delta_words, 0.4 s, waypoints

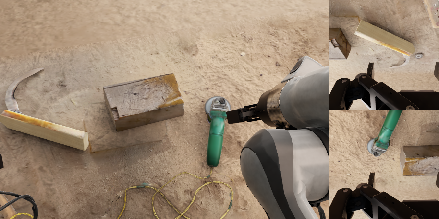R 203 564 344, -10 89 45, -97 0 -22, 88. L -393 558 211, -11 87 48, -98 0 -22, 87. Camera 963, 0 85 53, 100 0 0

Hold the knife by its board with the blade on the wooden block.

L left 6 down 20 away 23 tipnear 3 ccw 4 tipright 1
